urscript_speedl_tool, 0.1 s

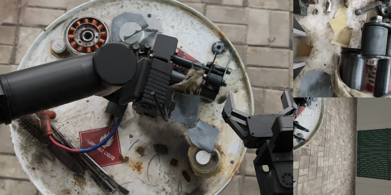R 225 774 233, -5 27 96, 100 2 5, 107. L 13 904 219, 0 100 0, 97 0 -26, 44. Camera 933, 0 96 27, 100 0 0

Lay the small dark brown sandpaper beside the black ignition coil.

speedl(in_tool([0.000, 0.000, 0.000, 0.00, 0.00, 0.00]), a=5) # right
rq_move(0) # right
speedl(in_tool([0.004, 0.000, 0.002, 0.00, 0.00, 0.00]), a=5) # left
rq_move(156) # left
